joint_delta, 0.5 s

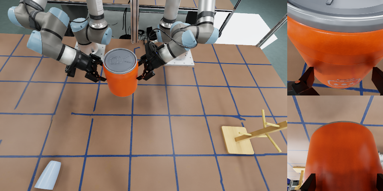R joints 76 -97 120 -94 -45 64, 412 -139 244, -6 74 -67, -100 -7 1, 89. L joints -94 -84 -127 -49 43 76, 400 18 243, 6 -73 -68, -100 -9 0, 89. Camera 871 15 817, -49 6 -87, 1 100 6

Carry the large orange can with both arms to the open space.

R552490520440517568499 L555550477413490582500
